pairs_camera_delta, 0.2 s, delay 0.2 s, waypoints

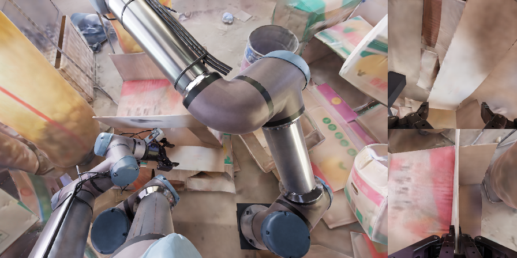R -135 -302 655, 7 58 81, 4 -82 58, 5. L -82 119 719, 69 23 69, -26 -80 53, 88. Camera 941, -2 -43 -90

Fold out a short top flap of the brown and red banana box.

R: position x=+1 y=+1 z=+2 rotation rx=+0.0 ry=+0.2 rz=+0.0 grip=-5 | L: position x=-1 y=+0 z=-2 rotation rx=+0.0 ry=-0.4 rz=+0.3 grip=-1
